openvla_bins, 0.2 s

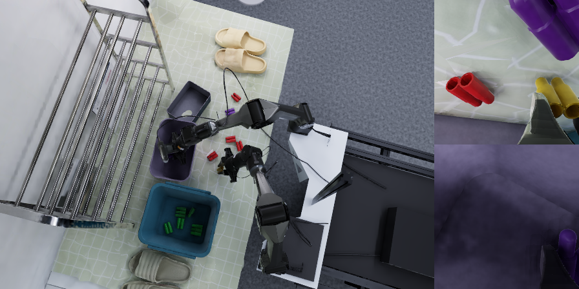R -188 39 1308, -39 31 87, -32 -93 18, 28. L 20 106 1286, -49 33 81, 17 95 -28, 28. Camera 1309, 0 -26 -97

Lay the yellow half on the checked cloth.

127 128 128 128 128 128 0 128 128 128 128 128 128 109
